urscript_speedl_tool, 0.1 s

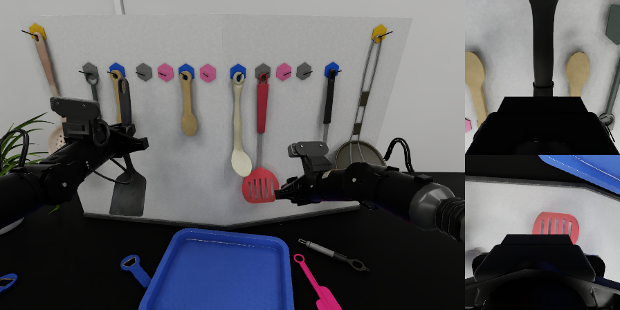R 146 321 479, -25 58 77, -95 0 -31, 38. L -239 179 502, 13 -2 99, -99 0 13, 20. Camera 549, 0 43 90, 100 0 0

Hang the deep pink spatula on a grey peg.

speedl(in_tool([0.207, -0.057, 0.058, 0.05, 1.12, 0.13]), a=5) # right
rq_move(139) # right
speedl(in_tool([0.014, -0.021, 0.058, 0.05, -0.04, 0.03]), a=5) # left
rq_move(255) # left
